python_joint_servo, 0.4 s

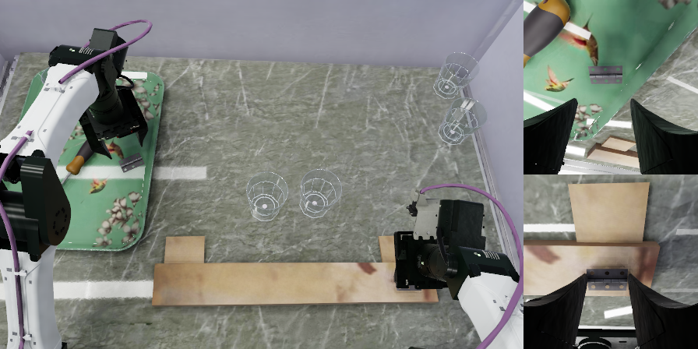R joints -10 63 33 -39 -4 -9, 192 -331 41, 35 1 -94, 2 -100 0, 48. L joints -8 133 120 -69 -5 -34, 451 245 71, 14 8 -99, 45 -89 0, 62. Camera -5 3 856, 45 -5 -89, -1 -100 6
right.servo_j([-0.167, 1.099, 0.568, -0.684, -0.065, -0.163])
right.gripper.move(0.048)
left.servo_j([-0.139, 2.319, 2.096, -1.212, -0.085, -0.589])
left.gripper.move(0.062)

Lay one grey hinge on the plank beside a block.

right.servo_j([-0.157, 1.100, 0.549, -0.651, -0.058, -0.140])
right.gripper.move(0.042)
left.gripper.move(0.063)
